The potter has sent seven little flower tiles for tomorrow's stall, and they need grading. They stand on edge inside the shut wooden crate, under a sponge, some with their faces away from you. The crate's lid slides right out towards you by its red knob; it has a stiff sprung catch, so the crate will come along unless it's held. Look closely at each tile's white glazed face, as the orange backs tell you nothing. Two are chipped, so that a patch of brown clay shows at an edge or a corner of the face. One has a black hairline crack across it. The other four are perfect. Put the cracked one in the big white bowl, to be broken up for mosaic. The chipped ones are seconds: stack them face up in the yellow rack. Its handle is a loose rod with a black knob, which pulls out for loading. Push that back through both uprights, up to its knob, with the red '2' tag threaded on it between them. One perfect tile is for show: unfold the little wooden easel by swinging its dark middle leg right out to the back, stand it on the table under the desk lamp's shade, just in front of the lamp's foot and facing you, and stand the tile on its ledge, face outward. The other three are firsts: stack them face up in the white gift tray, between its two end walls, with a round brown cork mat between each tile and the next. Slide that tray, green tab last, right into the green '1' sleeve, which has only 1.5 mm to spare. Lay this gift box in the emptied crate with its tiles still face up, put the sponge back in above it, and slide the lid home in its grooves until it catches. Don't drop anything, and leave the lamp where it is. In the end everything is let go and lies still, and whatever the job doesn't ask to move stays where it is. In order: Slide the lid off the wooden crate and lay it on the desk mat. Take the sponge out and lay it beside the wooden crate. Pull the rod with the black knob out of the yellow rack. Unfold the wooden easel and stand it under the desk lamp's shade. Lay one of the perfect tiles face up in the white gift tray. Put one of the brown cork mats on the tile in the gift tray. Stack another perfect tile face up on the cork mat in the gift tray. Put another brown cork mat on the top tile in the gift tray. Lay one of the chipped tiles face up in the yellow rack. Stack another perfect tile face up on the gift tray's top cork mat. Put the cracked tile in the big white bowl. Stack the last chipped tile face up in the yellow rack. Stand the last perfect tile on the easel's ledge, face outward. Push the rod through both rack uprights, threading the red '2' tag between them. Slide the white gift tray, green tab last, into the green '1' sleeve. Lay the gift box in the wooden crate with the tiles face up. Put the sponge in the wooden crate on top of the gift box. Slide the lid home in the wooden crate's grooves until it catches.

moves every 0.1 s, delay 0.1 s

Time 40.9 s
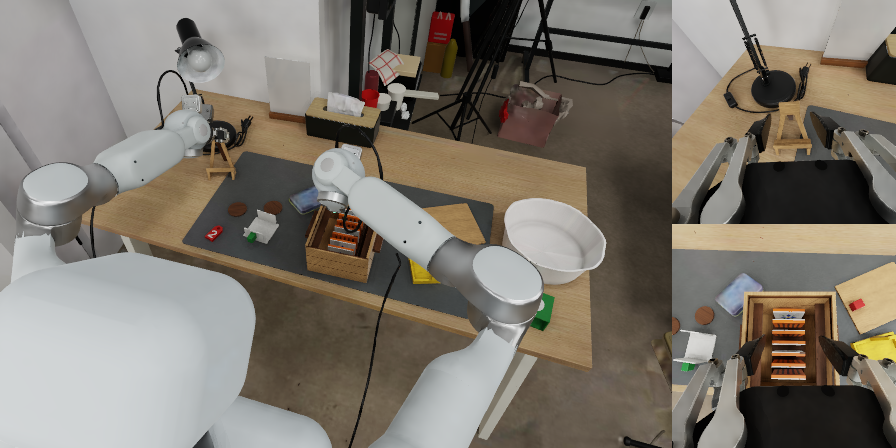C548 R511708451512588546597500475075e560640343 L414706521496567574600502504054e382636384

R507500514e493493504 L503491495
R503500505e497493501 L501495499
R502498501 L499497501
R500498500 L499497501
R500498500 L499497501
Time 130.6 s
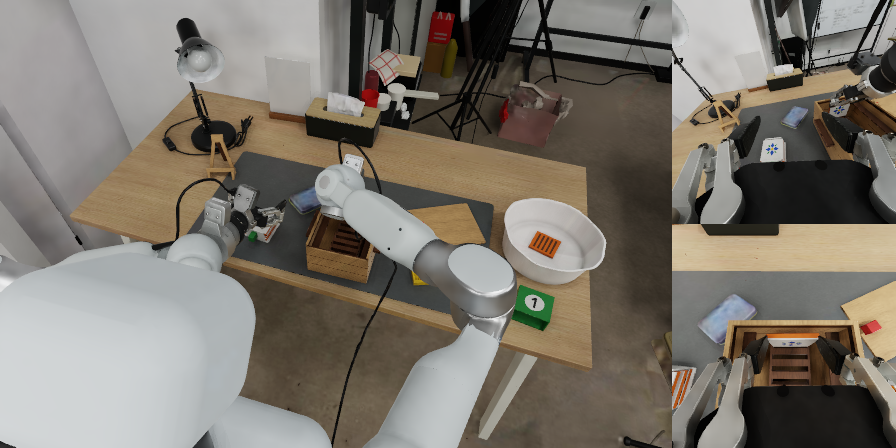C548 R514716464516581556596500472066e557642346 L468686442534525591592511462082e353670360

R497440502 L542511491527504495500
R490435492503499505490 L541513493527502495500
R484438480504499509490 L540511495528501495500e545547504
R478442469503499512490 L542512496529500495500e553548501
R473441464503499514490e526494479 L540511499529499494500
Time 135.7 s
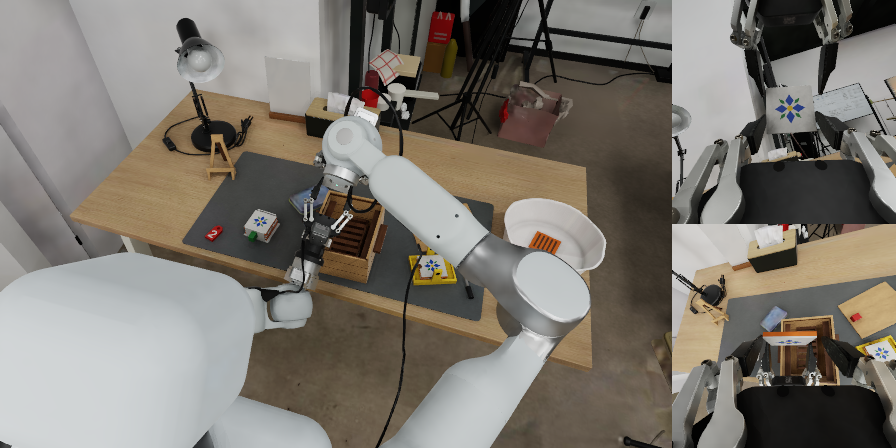C548 R505674445498580560594522473081e572632332 L502680447534448578594523474066e389697366

R521495476503498499500 L477510510497490523490
R536515473504497497500 L470501520498488528490
R541530473506494496500 L472497521498488530490
R547541470505494496500 L470497523497487531490e469477501
R545542469505495496500 L471497522497488530490e474477501
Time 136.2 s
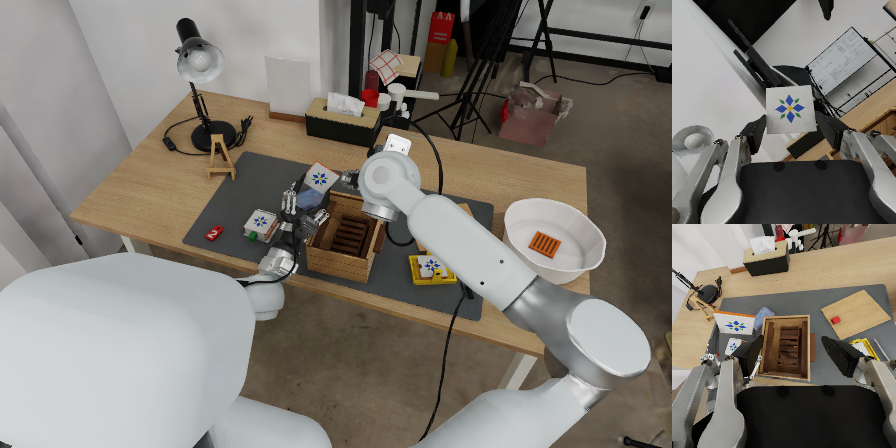C548 R524681433498574567596520482081e585637314 L488685456537472589574567491066e374687367

R545539470505495496460 L469496523498490530490
R545541469505495496460 L468495525498491531490
R546540470505495495463 L466496526497492532490
R546541469505495495482 L466496527497494532490
R546540470505495496493 L464495529496496533490
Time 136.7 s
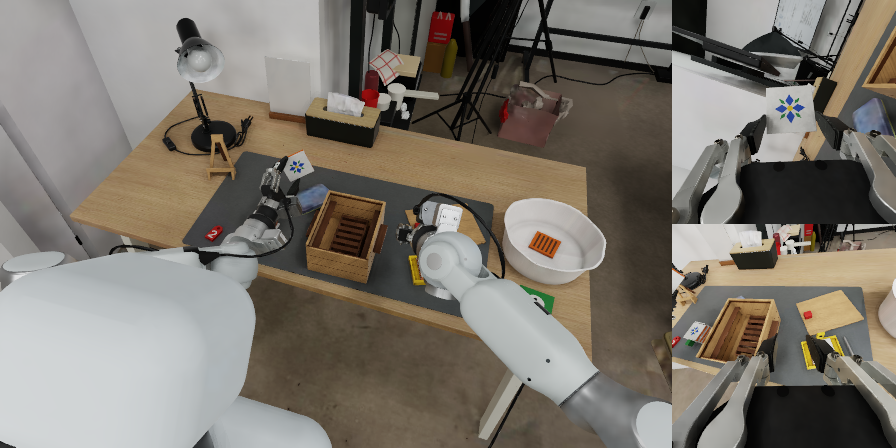C548 R548699420497566575599512493036e596646284 L472686469531497595530595493066e365663370

R548541470504496496500 L459495532496497539490e521346522
R549541471505497496500 L445493540496497544490e522362505
R550541471505497496500 L436491545496497546490e524381492
R552542470504497496500 L433489547496498543490e525406485
R553541471505498495500 L447491541496501537490
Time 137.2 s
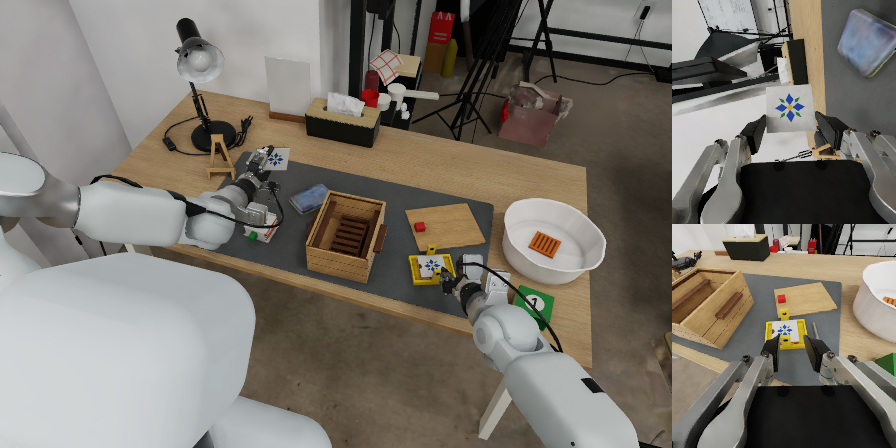C548 R571717406495557582600505503035e597646261 L453687483524526594467593483066e374616375

R543533478504499496500 L456503535494503534490
R531526482501499498500 L456506535493504533490
R515510493 L456511534492507532490
R508504497 L457513534492508531490
L456520534491510531490
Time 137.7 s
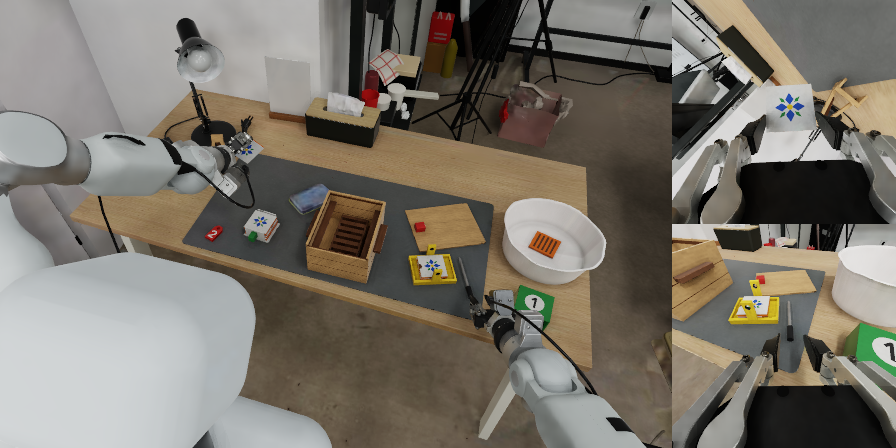C548 R584727399496555584600501504035e596645254 L434694498514551585420556479066e390599374

L459525534489512530490
L457530533488512530490
L458528534489512529490
L467522527492509523490e518537519
L476515522495507516490e510533514
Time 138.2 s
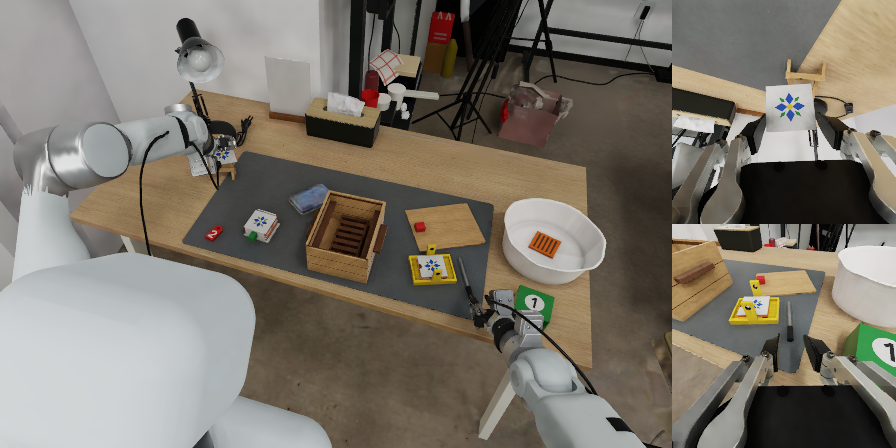C548 R584727399496554584600501504035e596645254 L416708511500572570400506494066e404606381

L490507512497503507490
L496501506
L500499502
hold
hold
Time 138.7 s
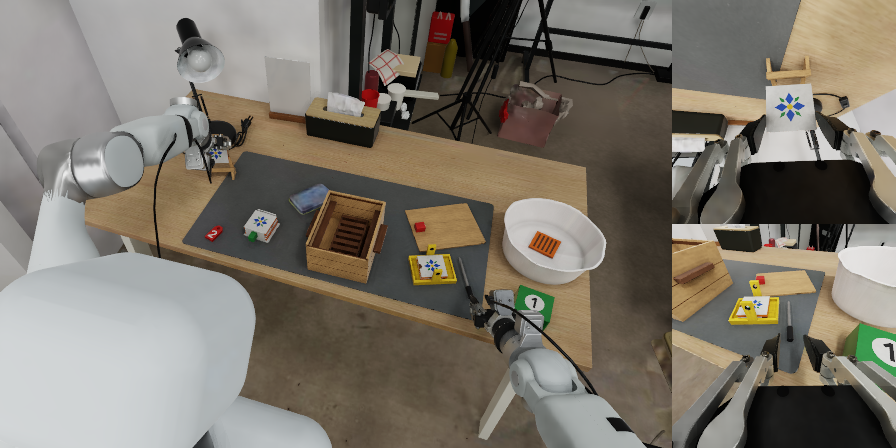C548 R584727399496554584600501504035e596646256 L414709514498573568400500496066e406615384

R499509508 L499505506
R499518515 L498511511
R499525520 L498519518501501499490
R501526523 L499523523
R501519518 L498522518
R502512511 L500517513
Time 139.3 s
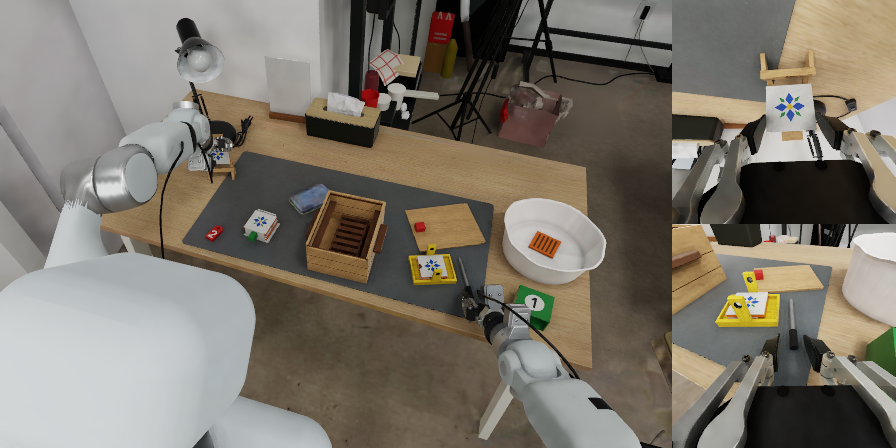C548 R583736409495554584600500505035e597650265 L412718522499573568400501497066e408626387

R503505505500501499465 L501512506
R501502501500501500465 L501512501
R500501499500500500476 L501507500
R499501499500500500489 L501503500e495503500
R500501499500500500489 L501502499500500499515e495502500
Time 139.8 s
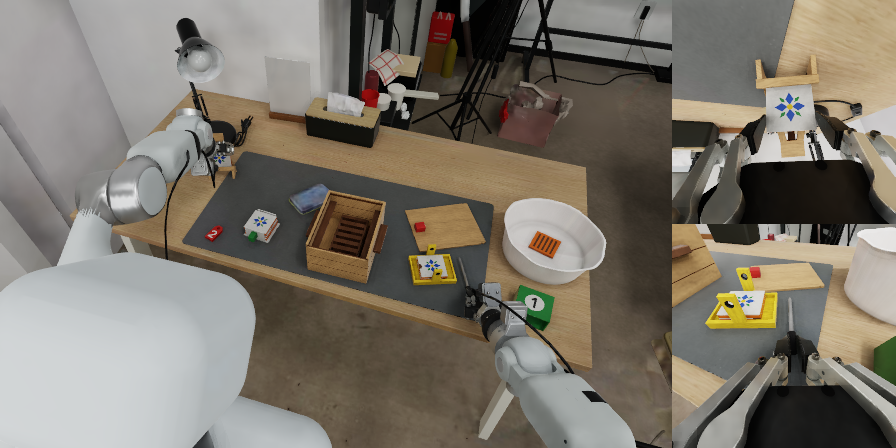C548 R583737410496554584600500505012e597651268 L413722523498572569400500498066e409633388

R500501499500500500489 L501503499499500499515
L500502499499500500513
L500501500500500500505
hold
hold
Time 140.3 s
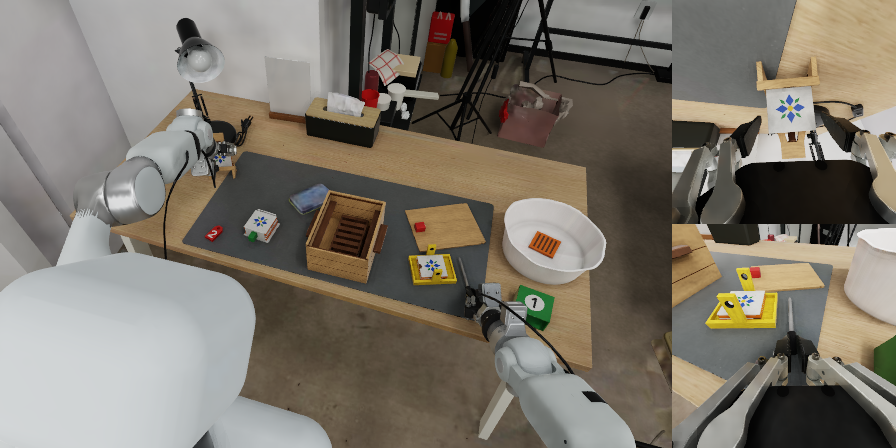C548 R584737410496554584600500504012e597651268 L413723523499573568400501497080e408632388

hold
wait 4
R500493500 L500491494
R500484500 L500482487
R500478501 L501472479500499498500
R500475505 L501470472500497496500
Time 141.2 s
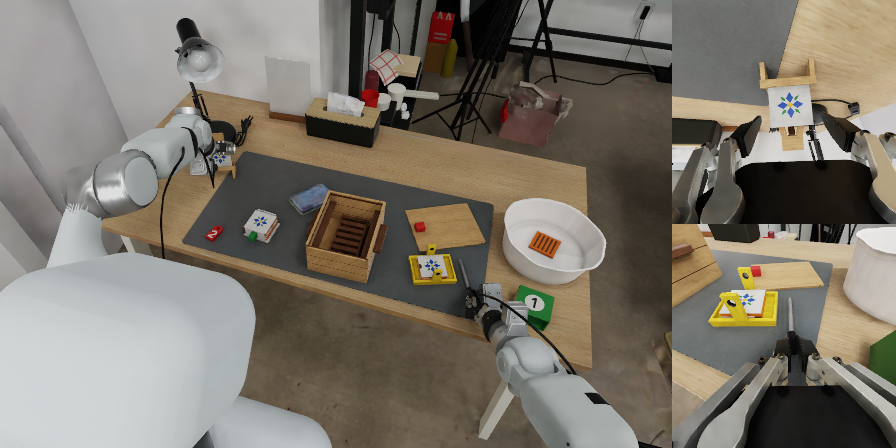C548 R584735409496555584600500505012e597650266 L413716519499572569400502497080e403624386

R499483505 L500484466500490485500
R500489504 L501499463500483476500e454473483
R500494503 L499512460499480472500e447487484
R501494503 L506511461499480469500
R501494504 L505510463499480469500
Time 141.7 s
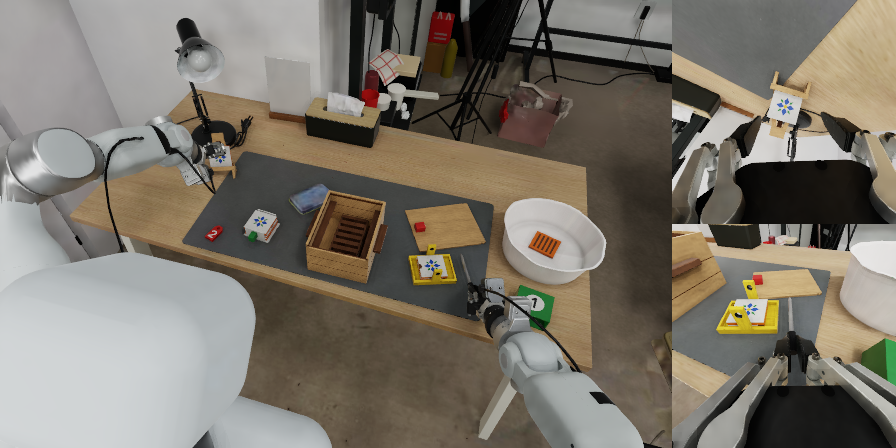C548 R583732409496555584600500505012e597649265 L411714503507570571414540469080e384611378

R501494504 L504509464498480470500
R501496503 L504510464497481470465
R500498501 L504508465497481470465
L503508465496481469473e449524475
L504508466495482469491e451529473
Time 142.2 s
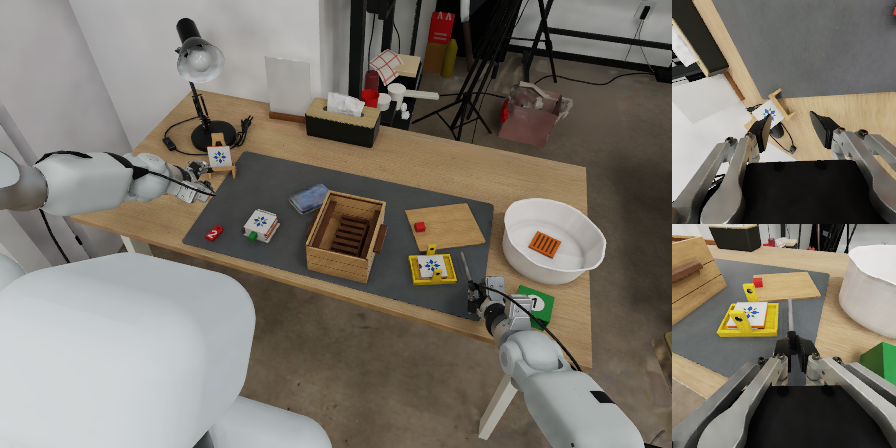C548 R584730410496554584600500505012e597649265 L411718486518566573463573443046e361616367

L503510466494482469500
L503510466494482469500
L503510466493482469500
L502511465491483469500
L502510465490484469500
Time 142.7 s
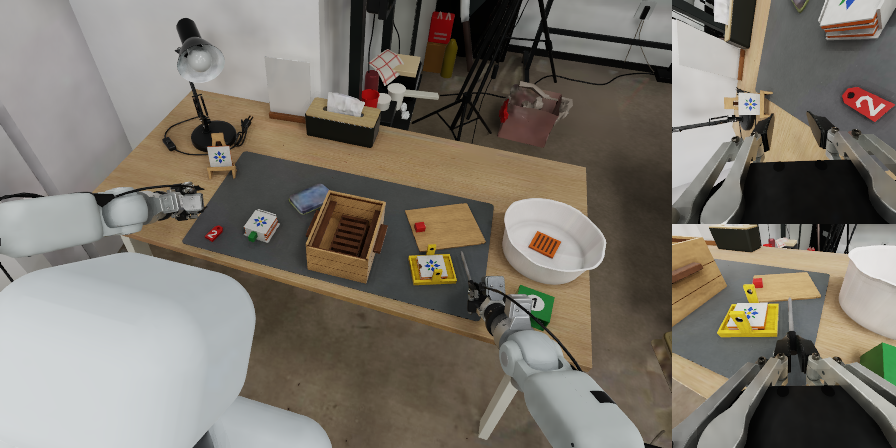C548 R583730410496554584600500505012e597649265 L411722470529561573526569432045e341629353

L501510466490484470500e475526468
L501510465489484470500e478524468
L501510464488484469500
L501509465488485470500
L501510465488485470500
